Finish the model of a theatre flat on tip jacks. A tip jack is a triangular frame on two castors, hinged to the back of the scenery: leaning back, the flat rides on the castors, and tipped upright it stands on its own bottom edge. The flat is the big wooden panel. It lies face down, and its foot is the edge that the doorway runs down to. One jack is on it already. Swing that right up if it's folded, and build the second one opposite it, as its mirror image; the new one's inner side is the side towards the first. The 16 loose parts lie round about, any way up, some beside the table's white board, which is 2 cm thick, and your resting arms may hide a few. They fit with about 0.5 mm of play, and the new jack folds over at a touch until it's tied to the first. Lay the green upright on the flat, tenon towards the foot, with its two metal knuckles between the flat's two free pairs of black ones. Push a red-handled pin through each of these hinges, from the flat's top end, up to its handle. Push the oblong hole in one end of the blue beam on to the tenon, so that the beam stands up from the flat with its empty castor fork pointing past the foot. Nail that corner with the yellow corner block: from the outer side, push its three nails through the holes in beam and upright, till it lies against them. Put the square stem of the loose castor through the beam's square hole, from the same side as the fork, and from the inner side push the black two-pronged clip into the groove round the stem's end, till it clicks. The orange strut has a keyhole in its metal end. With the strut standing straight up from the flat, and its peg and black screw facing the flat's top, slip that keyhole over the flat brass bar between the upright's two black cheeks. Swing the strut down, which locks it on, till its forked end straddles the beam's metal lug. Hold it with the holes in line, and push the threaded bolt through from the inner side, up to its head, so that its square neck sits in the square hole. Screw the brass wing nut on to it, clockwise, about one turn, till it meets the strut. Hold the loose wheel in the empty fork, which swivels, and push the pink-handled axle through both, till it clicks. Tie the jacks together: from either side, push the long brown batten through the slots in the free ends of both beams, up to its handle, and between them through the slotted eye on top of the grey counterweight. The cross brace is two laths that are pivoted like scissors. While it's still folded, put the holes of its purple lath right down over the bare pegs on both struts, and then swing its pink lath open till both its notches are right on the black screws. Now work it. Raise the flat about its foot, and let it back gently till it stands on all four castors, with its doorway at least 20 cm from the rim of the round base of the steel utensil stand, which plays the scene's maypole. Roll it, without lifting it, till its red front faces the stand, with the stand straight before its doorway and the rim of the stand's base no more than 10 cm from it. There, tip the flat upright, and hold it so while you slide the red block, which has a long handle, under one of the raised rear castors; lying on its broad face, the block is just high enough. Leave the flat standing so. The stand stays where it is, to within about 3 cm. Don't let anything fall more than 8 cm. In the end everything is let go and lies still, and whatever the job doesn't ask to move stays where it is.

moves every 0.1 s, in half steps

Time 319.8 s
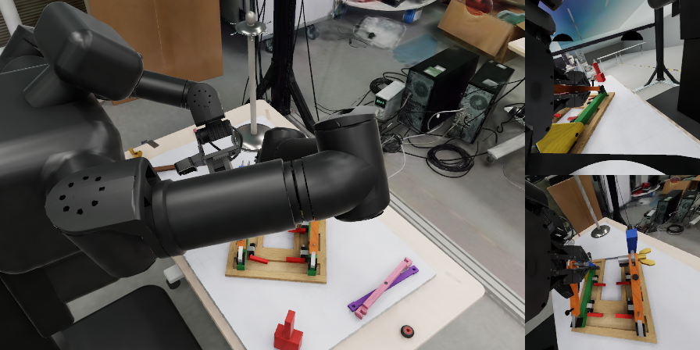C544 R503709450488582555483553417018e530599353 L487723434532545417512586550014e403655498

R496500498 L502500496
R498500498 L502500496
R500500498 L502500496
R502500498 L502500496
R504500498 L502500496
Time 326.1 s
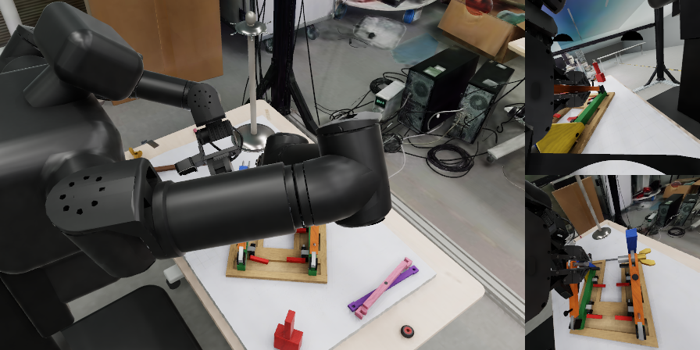C544 R503709450487580558483556419018e530600351 L488723434532545417512586550014e403655498

R500498506500500500490
R498494504490500503490
R498492504484500503490
R496492500488500503490
R496494498492500501490
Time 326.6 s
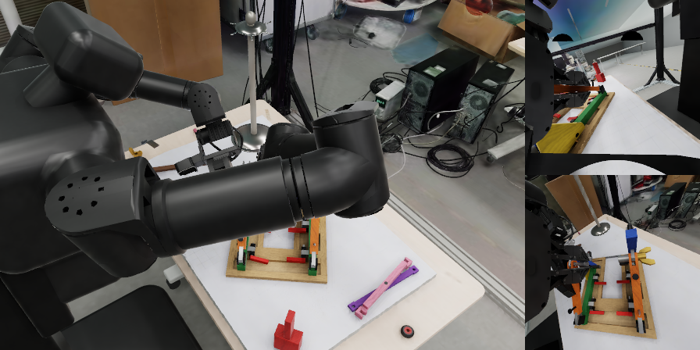C544 R503709450486585552482549415018e530598354 L488723434532545417512586550014e403655498

R496500498502500500490
R494504500508500499490
R494504502508500499490
R496500506
R496500504
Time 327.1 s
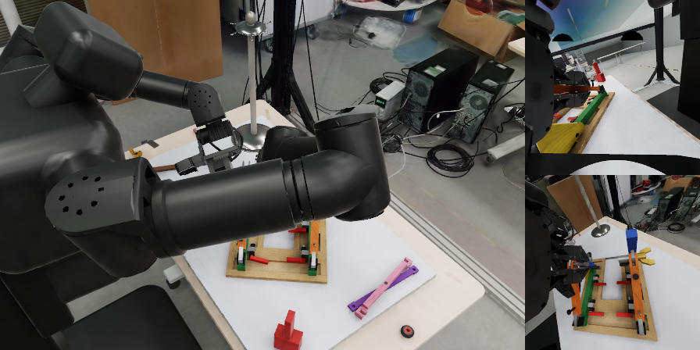C544 R503709450487583554482552416018e530599353 L488723434532545417512586550014e403655498

R496500504
R496500504
R496500504
R496500504
R496500504
R496500504
R496500504
R496500504
R496500504
R496500504
R496500504
R496500504
R498496504496500500490
R502494504490500503490
R503496508500498500490
R503498512514500497490
R501504510518500497490
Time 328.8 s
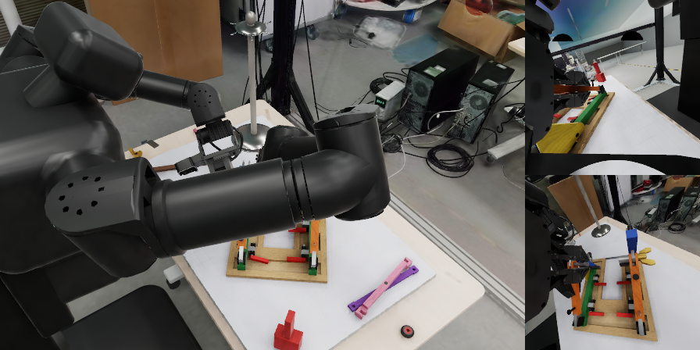C544 R503709450487582555483553417018e530599353 L488723434533545417512585550014e403655498

R500508506518500497490
R498506498508500499490 L498500496
R495504492496500500490 L498500496
R493500490484500503490 L498500494
R493496490478500504490 L498500496
